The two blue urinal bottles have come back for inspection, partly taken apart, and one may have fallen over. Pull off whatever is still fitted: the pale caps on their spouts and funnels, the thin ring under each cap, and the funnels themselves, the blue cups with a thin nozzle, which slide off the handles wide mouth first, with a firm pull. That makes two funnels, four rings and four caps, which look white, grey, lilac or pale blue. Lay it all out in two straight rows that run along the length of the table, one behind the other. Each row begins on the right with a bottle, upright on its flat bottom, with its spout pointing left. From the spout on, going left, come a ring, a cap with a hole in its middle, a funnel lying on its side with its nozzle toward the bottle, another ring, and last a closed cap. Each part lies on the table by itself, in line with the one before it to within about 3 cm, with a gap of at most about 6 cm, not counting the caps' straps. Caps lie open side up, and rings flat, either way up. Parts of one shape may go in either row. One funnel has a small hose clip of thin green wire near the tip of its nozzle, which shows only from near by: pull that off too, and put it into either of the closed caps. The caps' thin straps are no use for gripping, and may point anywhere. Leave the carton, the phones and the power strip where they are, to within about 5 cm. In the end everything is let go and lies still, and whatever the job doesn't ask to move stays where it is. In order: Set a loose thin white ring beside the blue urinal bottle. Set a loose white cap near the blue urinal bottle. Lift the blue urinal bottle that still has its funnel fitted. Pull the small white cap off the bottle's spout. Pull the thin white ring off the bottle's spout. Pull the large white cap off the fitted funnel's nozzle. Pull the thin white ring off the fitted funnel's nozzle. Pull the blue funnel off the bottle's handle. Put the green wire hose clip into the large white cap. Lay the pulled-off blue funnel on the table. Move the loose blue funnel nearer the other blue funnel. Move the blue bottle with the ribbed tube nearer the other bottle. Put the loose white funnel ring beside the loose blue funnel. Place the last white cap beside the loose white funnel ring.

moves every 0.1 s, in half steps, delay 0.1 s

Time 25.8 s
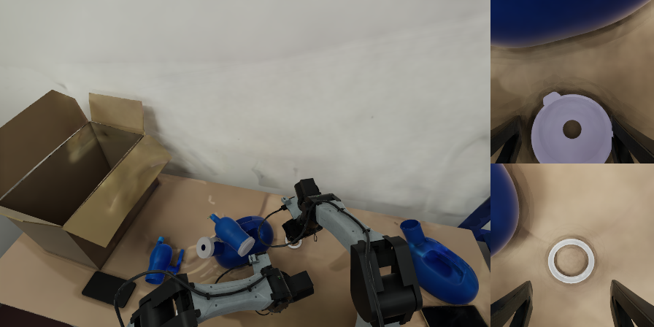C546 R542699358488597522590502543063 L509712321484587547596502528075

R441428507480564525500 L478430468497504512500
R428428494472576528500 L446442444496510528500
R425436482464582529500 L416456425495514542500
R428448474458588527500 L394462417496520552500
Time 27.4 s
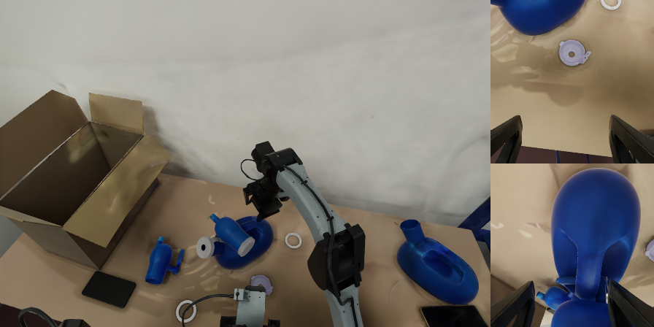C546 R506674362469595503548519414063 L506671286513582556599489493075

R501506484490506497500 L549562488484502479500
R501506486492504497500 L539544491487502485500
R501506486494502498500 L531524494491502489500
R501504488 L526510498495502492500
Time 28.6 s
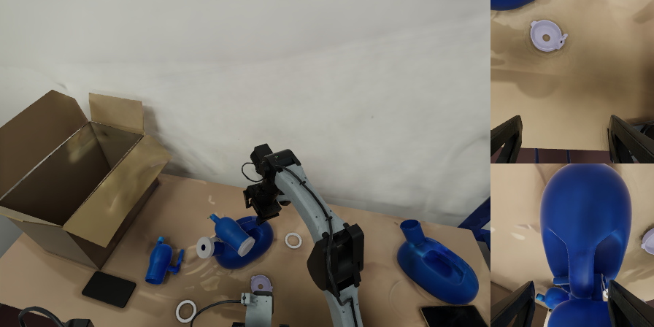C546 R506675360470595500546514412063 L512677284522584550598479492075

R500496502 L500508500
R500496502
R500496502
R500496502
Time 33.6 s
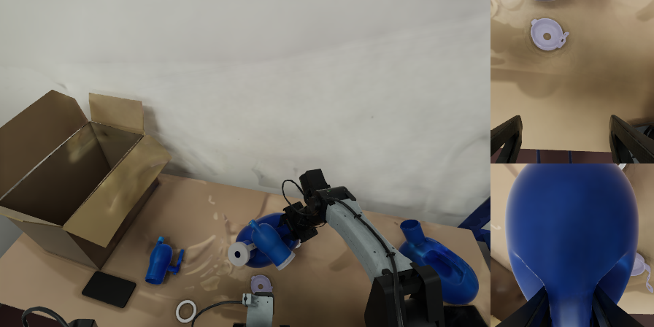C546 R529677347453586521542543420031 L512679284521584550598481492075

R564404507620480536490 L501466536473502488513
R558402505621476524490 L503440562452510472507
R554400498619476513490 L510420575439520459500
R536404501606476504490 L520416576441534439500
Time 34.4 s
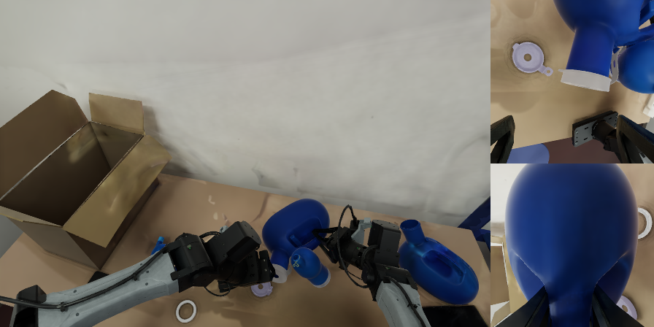C546 R550669341441544568537589474031 L506667313556582513582443501087

R488444505532486501490 L532472521500550430500
R490448503528488502490 L538456503508540446500
R492450503526490502490 L539446491509532459500
R492456503524490502490 L535448489510522471500
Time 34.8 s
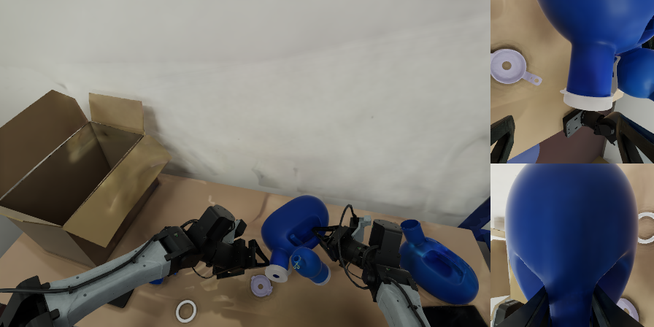C546 R549667341439541568538590479031 L506669317572569502569428494087

R496468506518494501490 L525460490508516479500
R498482504512496501490 L519468491505512482500
R500492504 L515474491503512486500
L511480493503510488500
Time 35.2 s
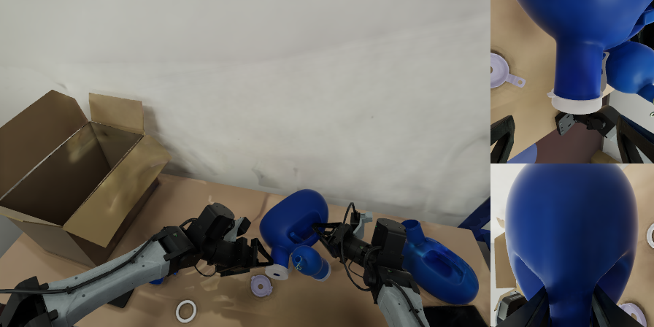C546 R548662342436534569537592490031 L509665316578563499563423488087

L506488494500506494500
L504492498
R502504500
hold
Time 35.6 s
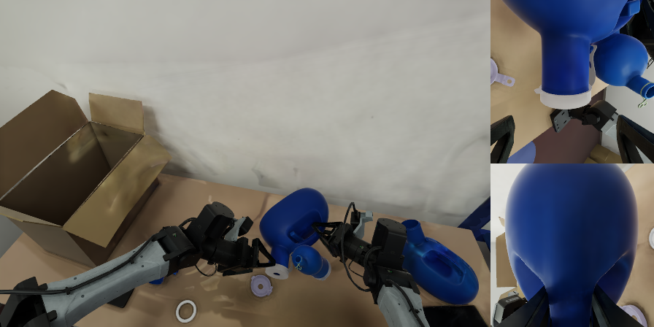C546 R548662342436533569537592490031 L510664315579561497560421486087

hold
hold
hold
hold
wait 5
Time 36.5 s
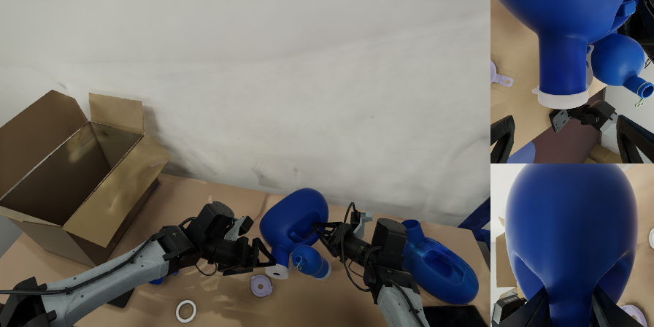C546 R548662342436533569537592490031 L510663316580560497559421486087

L498504502
L498504502
hold
hold
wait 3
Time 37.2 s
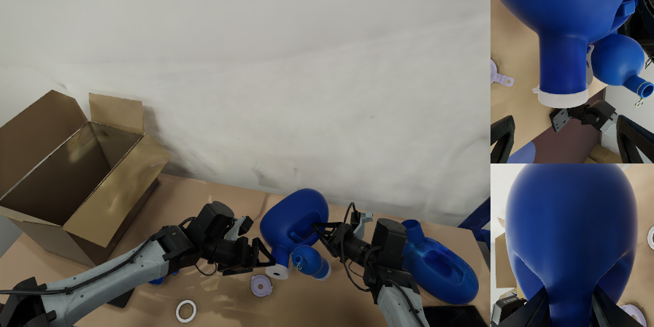C546 R548662342436534569537592490031 L510663316579561497560421486087

L516514499502498504500
L530526498503498508500
L546538498503498510500
L556548498501498512500
L552552500499498510500
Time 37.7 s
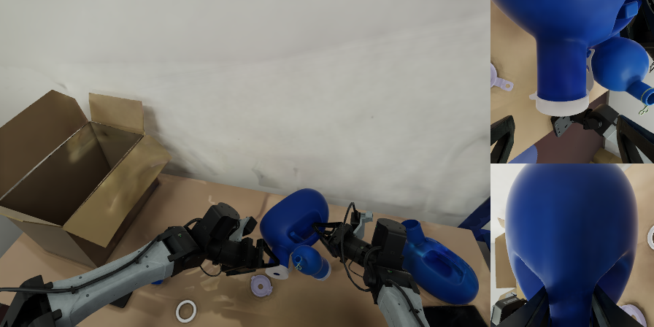C546 R548662342436534569537592490031 L513665316577563499562423485087

L546546504500496506500
L536532505
L532524505
L526514504502500498484
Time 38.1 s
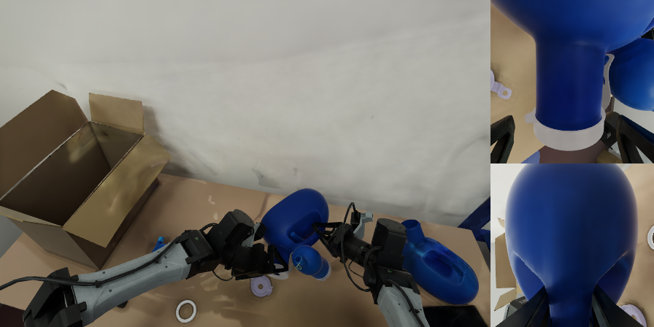C546 R548662342436534569537592490031 L518671316575567500566426486087

L522510502502500498484
L518510499500500498491
L516512499
L514512497
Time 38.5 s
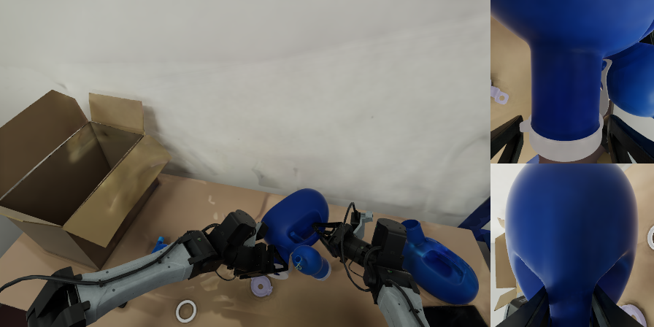C546 R548662342436534569537592490031 L520671316575566501565426486072

L512514497
L510512497
L506508498
L504504500500500500460
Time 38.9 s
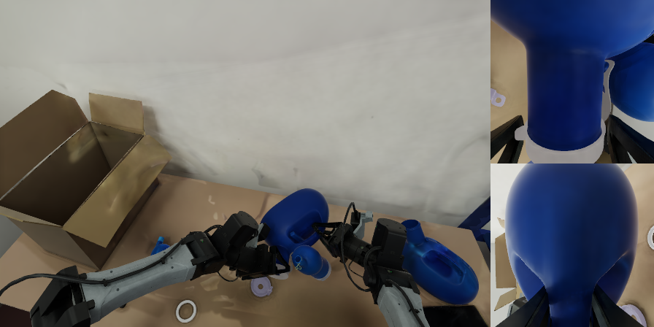C546 R548662342436534569537592490031 L521673316575566500565426486072

L502500500500500500460
L500498500500502500460
L500498500500502500460
L500498500500502500460
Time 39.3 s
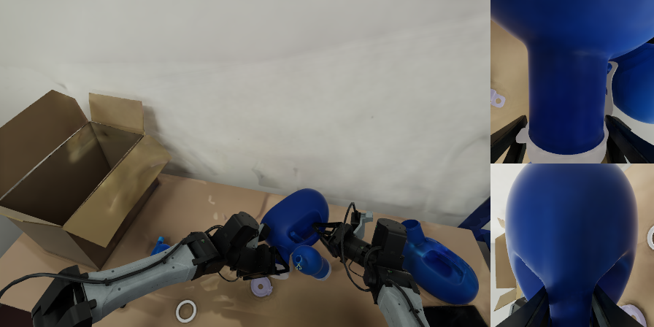C546 R548662342436534569537592489031 L521673316575566500565426486065

hold
hold
hold
hold
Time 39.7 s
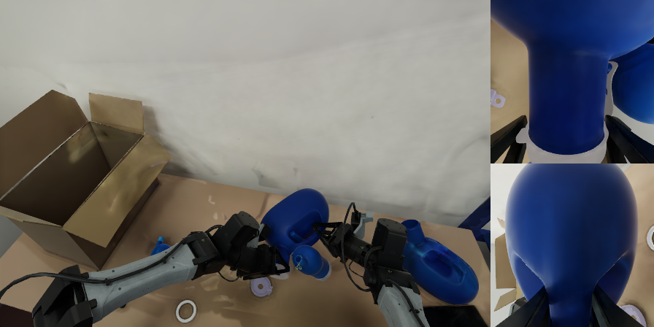C546 R549662342437534569537592489031 L521673316575566500566426486065

L497498486
L494500471
L491500459
L486500445
L485498437
R500496502 L483500434
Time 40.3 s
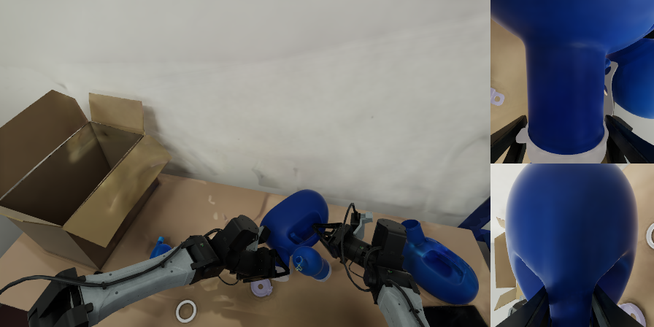C546 R548663341436534569537592489031 L521673313575566501565426485065

R500496502 L485498459
R500496502 L485498483
R502496502 L486494497500494500490
L486494499500494500490
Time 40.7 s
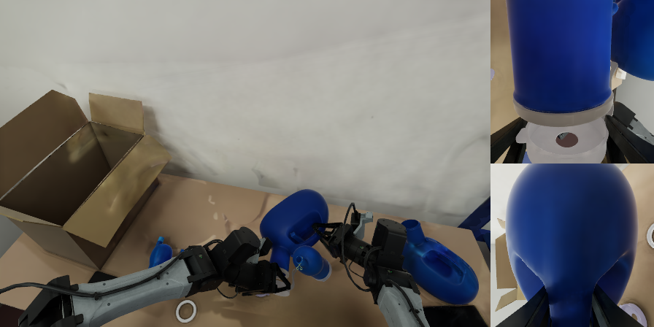C546 R548663342436534569537592489031 L521674306575566497565426484065

L486494499500494500490
L486494499500494500490
L488494497
L492496499
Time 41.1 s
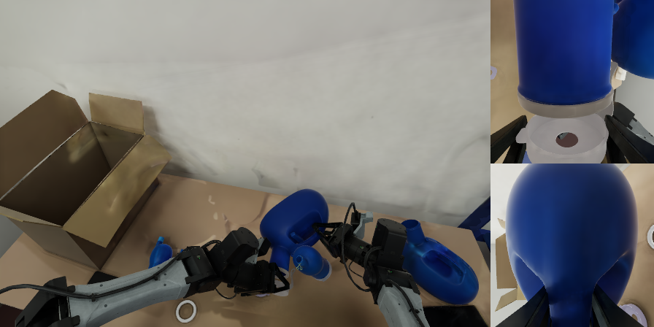C546 R548662342436534569537592489031 L520673306575566499565426485065

hold
L498504500
L500504500
hold
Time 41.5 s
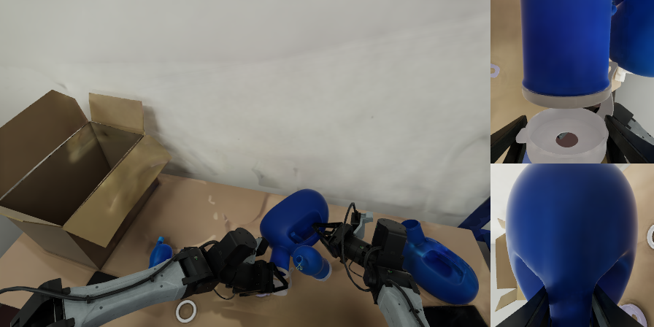C546 R548662342436534569537592489031 L519673306575566500566426485065

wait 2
R523506508492510501490 L497498486504500496490
R547512516482522503490 L492494473506500494490
R586524527465540507490 L487482493515500487490
R615534537451556512490 L489466517526500478490
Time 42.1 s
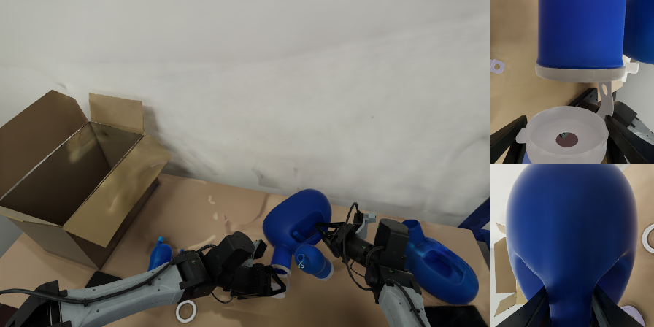C546 R554663344442537572536592482031 L517674303575566501565426484065

R632542534442564518490 L485476561541496483490
R632548526438566519490 L479494591553492492490
R609546515446556520490 L480532621565490511490
R584542507454546518490 L481562637574490528490
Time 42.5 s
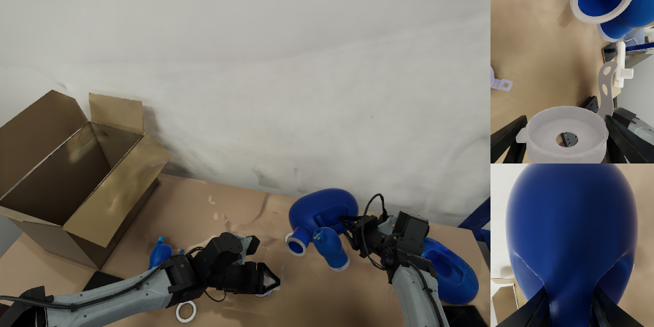C546 R572667350461550577523587455031 L514672311579560513561425474065

R546530498469530514490 L494592650577494540490
R521520494479518510490 L504610657578498548490
R509512493487510509490 L521594664583504541490
R504506494491506507490 L537568669590512531490
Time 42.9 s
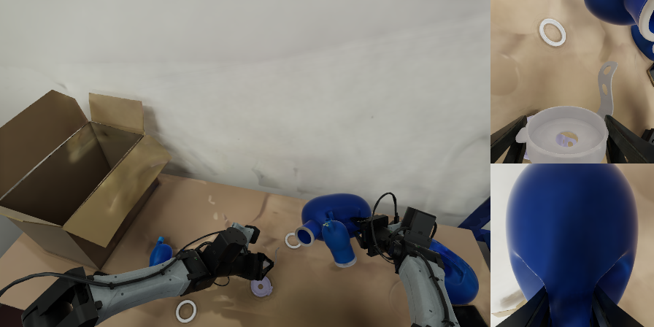C546 R580671351470559575512581442031 L512689330566566535574450455065

R504504496493504508490 L547540670595516518490
R502504496493504508490 L551528667600520510490
R502504498494504506490 L543520636588520503490
R500502498496502504490 L536514607576518498490
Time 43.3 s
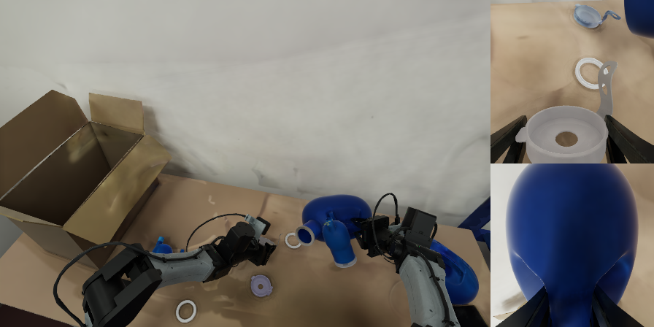C546 R580671350470560574509580440030 L517702353562556554574481435065

R500502500 L527518568557512494490
L523524544539508493490
L518524525525506494490
L515520519516504495490
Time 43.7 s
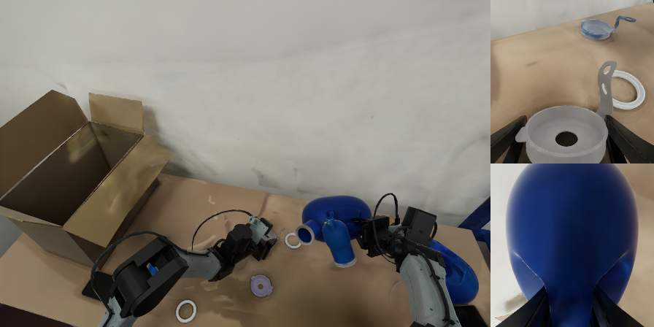C546 R580672350469560574508579439030 L520709362566542562570497428065

L509516515510502497490
L505514512506500498490
L503514510504500500514
L503514510504500500514
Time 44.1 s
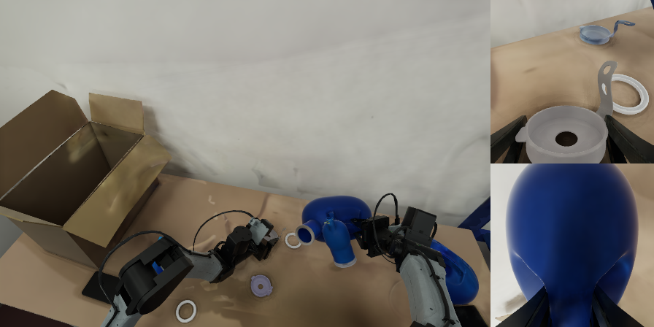C546 R580672350469561574508579439030 L521709363567538563569498428065

L503516510504500502513
L503516508
L501516508
L500510506
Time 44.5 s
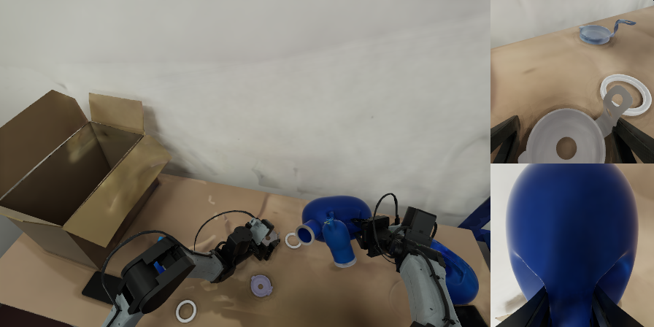C546 R580672350469561574508579439030 L521711364567538563569500427078

L500500506
L500496504
L500496502
hold
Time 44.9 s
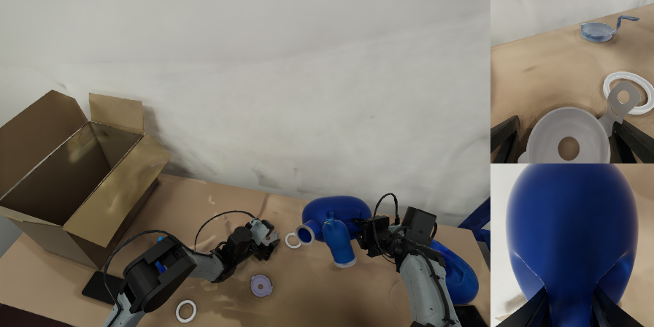C546 R580672350469561574508579439030 L521711364567538564569500427078

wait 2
L493476491
L485452485
L478422472501502508500
L475392464503502514500
L488382453508504527510
